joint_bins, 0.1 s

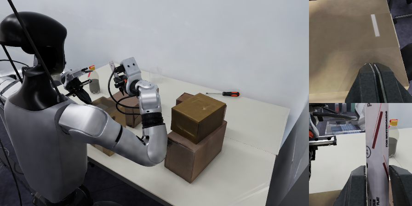R joints -38 -38 -5 -33 56 55 36, 268 -10 268, 28 96 -7, 96 -28 5, 14. L joints -31 86 -23 -27 -60 9 -62, 191 70 185, -10 -90 -43, -99 14 -6, 0. Camera -273 -499 595, 73 46 -51, 53 -85 1

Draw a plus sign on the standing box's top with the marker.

133 133 131 127 127 122 129 0 128 128 128 128 128 128 128 0
